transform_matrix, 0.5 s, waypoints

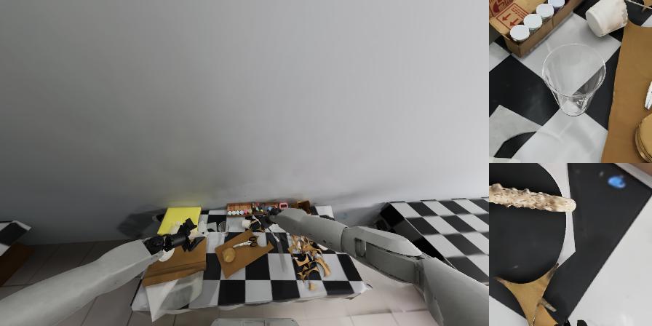R 605 -78 78, 28 20 -94, 55 -84 -2, 7. L 474 299 229, 54 -61 -58, -75 -66 -1, 79. Base. Camera 156 60 973, 77 0 -64, 0 -100 0
right matrix: 0.791 0.546 0.276 0.605 0.507 -0.838 0.202 -0.078 0.341 -0.020 -0.940 0.078; gripper: 0.007
left matrix: 0.382 -0.750 0.540 0.474 -0.441 -0.661 -0.607 0.299 0.812 -0.007 -0.583 0.229; gripper: 0.079
base: 0.000 0.000 0.000

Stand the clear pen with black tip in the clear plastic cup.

right matrix: 0.536 0.633 0.558 0.598 0.342 -0.768 0.542 -0.026 0.771 -0.100 -0.628 0.142; gripper: 0.000
left matrix: 0.382 -0.750 0.540 0.474 -0.441 -0.662 -0.606 0.299 0.812 -0.007 -0.584 0.229; gripper: 0.080
